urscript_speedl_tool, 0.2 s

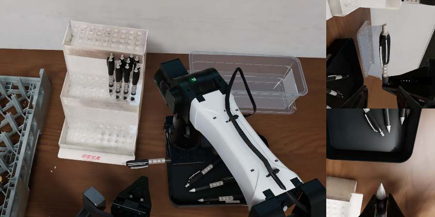R 99 711 334, 1 100 -2, 12 -2 -99, 9. L 25 710 270, 30 18 94, -1 -98 19, 28. Camera 879, 8 84 54, 100 -9 0

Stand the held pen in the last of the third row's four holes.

speedl(in_tool([0.000, 0.000, 0.000, 0.00, 0.00, 0.00]), a=5) # right
rq_move(255) # right
speedl(in_tool([-0.008, 0.003, 0.065, -0.01, -0.02, -0.05]), a=5) # left
rq_move(181) # left
